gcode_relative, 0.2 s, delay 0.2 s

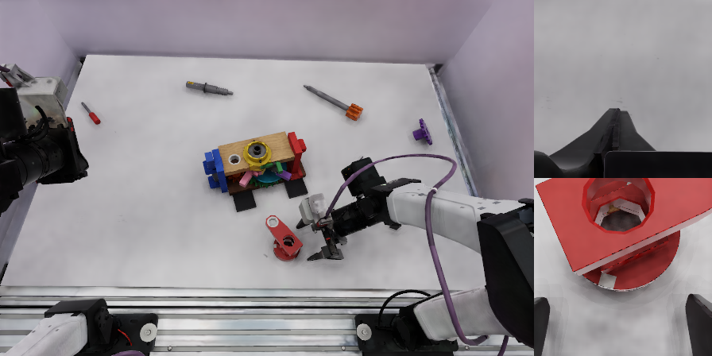R 184 -107 29, -22 82 -53, 96 26 0, 74. L 278 325 216, 70 7 -71, 9 -100 0, 0. Camera -2 3 704, 46 -3 -89, 0 -100 3

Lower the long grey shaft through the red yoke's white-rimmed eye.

T1 G91 G1 X0.6 Y0.3 Z0.9 A-0.2 B0.1 C-0.2 S74.3
